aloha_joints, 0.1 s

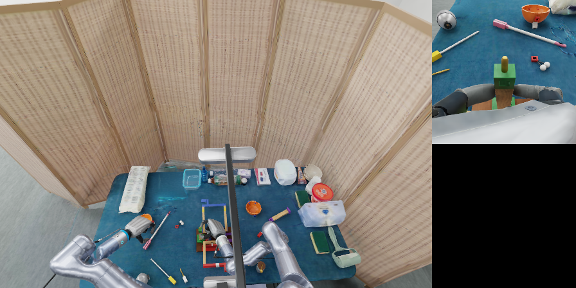R joints 75 -113 18 -98 -13 83 -19, 366 86 107, -1 87 -50, 100 1 0, 19, tips -10 101 115, -23 126 133, -28 81 85, -45 83 78, -63 85 73. L joints -47 -44 27 -94 97 65 -24, 331 328 174, -19 -38 -90, 90 -43 0, 23, tips -5 93 118, 14 119 146, 16 84 79, 34 90 74, 51 88 66. Camera -97 30 1247, 69 -3 -72, -4 -100 0
[-0.822, -0.760, 0.470, -1.647, 1.693, 1.138, -0.413, 0.23, -0.005, 0.093, 0.118, 0.014, 0.119, 0.146, 0.016, 0.084, 0.079, 0.034, 0.090, 0.074, 0.051, 0.088, 0.066, 1.312, -1.965, 0.315, -1.704, -0.228, 1.450, -0.332, 0.19, -0.010, 0.101, 0.115, -0.023, 0.126, 0.133, -0.028, 0.081, 0.085, -0.045, 0.083, 0.078, -0.063, 0.085, 0.073]

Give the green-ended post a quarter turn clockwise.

[-0.822, -0.760, 0.470, -1.647, 1.693, 1.138, -0.413, 0.28, -0.005, 0.093, 0.118, 0.014, 0.119, 0.146, 0.016, 0.084, 0.079, 0.034, 0.090, 0.074, 0.051, 0.088, 0.066, 1.313, -1.965, 0.317, -1.708, -0.228, 1.454, -0.336, 0.30, -0.011, 0.100, 0.117, -0.023, 0.128, 0.134, -0.028, 0.081, 0.085, -0.045, 0.083, 0.078, -0.063, 0.085, 0.073]
